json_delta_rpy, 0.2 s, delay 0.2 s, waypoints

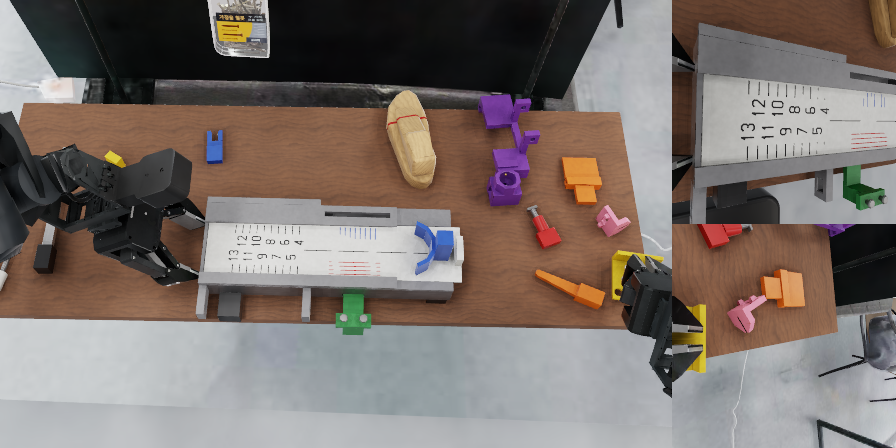R 481 -370 127, 71 -6 -70, -10 -99 -1, 9. L 482 165 121, 2 -57 -82, -100 -4 0, 62. Camera 144 -27 936, 42 2 -91, 5 -100 0

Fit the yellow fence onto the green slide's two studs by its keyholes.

{"right": {"position": {"x": -16.3, "y": 19.3, "z": 44.3}, "rotation": {"roll": -0.4, "pitch": 0.1, "yaw": -0.1}, "grip": 0.00}, "left": {"position": {"x": 0.1, "y": 0.0, "z": 0.1}, "rotation": {"roll": 0.0, "pitch": -0.1, "yaw": -0.1}}}
